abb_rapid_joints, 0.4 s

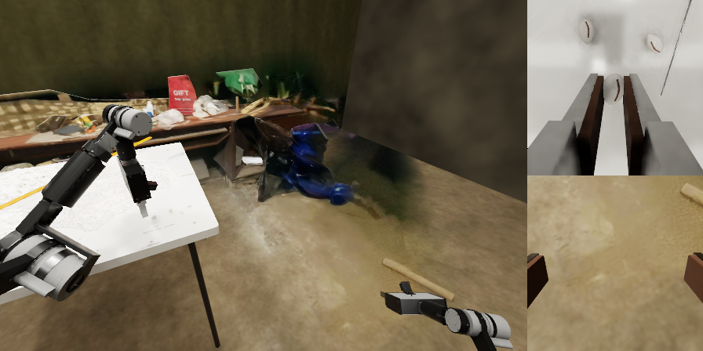R joints 111 -77 -87 -77 18 52 -9, 700 -457 -291, 73 2 -69, 3 -100 -1, 74. L joints -154 -90 119 -68 -31 124 20, 722 370 49, 0 0 -100, -80 -60 0, 10. Torso joints 372. Base. Camera 125 0 517, 87 1 -49, 2 -100 0
T_ROB_R: MoveAbsJ [111.0,-77.4,-87.0,-76.6,17.8,52.4,-9.0], vmax, fine, tool0;
T_ROB_R: g_MoveTo 74.0;
T_ROB_L: MoveAbsJ [-153.6,-90.4,119.0,-67.9,-31.5,124.2,20.2], vmax, fine, tool0;
T_ROB_L: g_MoveTo 9.9;
Set_torso [372.0];
Set_base [0.0,0.0,0.0];

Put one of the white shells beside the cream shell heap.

T_ROB_L: MoveAbsJ [-150.1,-85.8,112.3,-79.0,-29.4,132.6,7.4], vmax, fine, tool0;
T_ROB_L: g_MoveTo 5.1;
Set_base [0.1,-0.1,-0.2];
